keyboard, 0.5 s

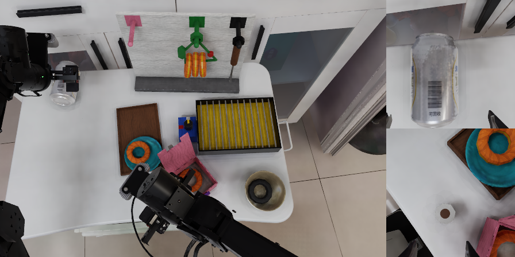R -77 675 103, -39 88 26, 56 0 83, 41. L -345 651 397, 0 87 49, 100 0 -1, 86. Camera 761, 0 93 38, 100 0 0

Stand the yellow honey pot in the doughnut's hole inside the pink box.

L> a8 f12 w4 k2
